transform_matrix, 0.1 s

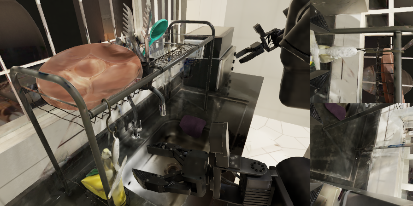R 266 -439 291, 75 33 -57, 38 -93 -3, 103. L 291 527 314, 98 17 -12, 17 -98 0, 75. Camera 80 769 666, 48 -72 -51, -84 -54 -4
right matrix: 0.543 0.377 0.751 0.266 0.191 -0.926 0.326 -0.439 0.818 -0.033 -0.575 0.291; gripper: 0.103
left matrix: 0.118 0.174 0.978 0.291 0.022 -0.985 0.172 0.527 0.993 0.002 -0.120 0.314; gripper: 0.075

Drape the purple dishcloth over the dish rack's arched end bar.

left matrix: 0.146 0.156 0.977 0.283 0.024 -0.988 0.155 0.524 0.989 0.001 -0.148 0.305; gripper: 0.076
